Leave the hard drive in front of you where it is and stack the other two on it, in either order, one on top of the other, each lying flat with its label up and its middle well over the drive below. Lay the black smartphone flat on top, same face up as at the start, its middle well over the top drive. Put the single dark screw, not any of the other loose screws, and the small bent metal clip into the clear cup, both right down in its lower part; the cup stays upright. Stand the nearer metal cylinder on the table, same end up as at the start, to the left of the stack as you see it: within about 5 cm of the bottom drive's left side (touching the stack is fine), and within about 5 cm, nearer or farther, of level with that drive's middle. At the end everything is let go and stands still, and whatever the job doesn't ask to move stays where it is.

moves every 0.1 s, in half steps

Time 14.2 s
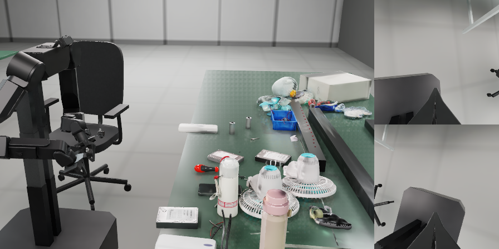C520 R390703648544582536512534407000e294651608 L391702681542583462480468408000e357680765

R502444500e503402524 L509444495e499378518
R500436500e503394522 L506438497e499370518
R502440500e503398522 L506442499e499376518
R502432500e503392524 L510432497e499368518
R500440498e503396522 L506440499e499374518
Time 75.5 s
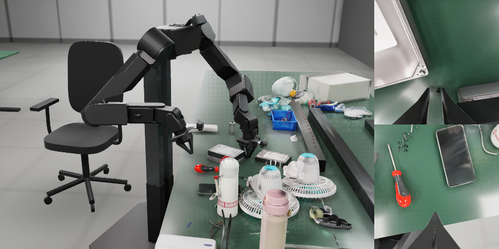C520 R505674640544589487471500404000e409627630 L572705697500600498425498434016e575630768

L491510504
L491508504
L491506504
L491506504
L493506504
L491506504
L491506504
L493506504
L493504504
L493504504
L493506504
L493504504
L493504504
L493504504501498502495
L493504504501498502495
L492504502501500502495
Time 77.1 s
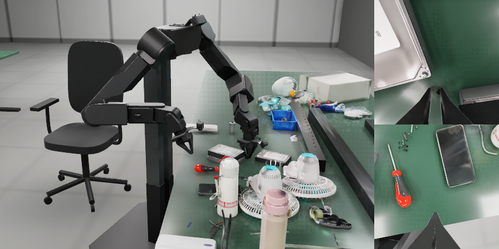C520 R505674640544589487471500404000e409627630 L573706697500600498425499433012e575630768

L492504502501502502495
L489504501499502503495
L487504500499502503495
L487504500499502503495
L484504499
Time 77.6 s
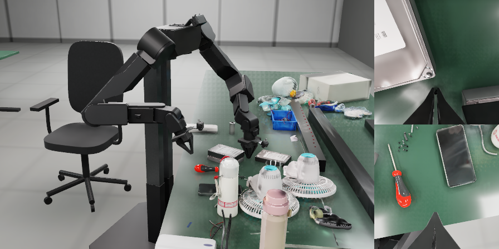C520 R505674640544589487471500404000e409627630 L574706698501600498426499433003e575630768

L484504499
L484504499
L484504499499502503509
L484504499
L484504499
L484504499
L485504501
L484504499
L484504499
L484504499
L484504499
L484504499
L484504499
L484504499
L484504499
L489494501499502503506
L495482503
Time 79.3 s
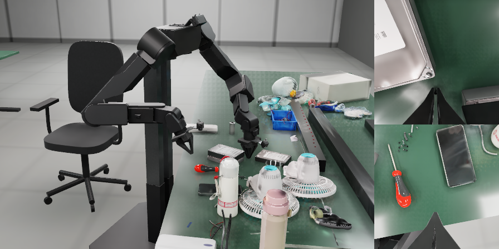C520 R505674640544589487471500404000e409627630 L574706698501600498426499433004e575630768

L502464490
L511446477
L527430442496508496500
L537420412490514494500
L532434403487520493500
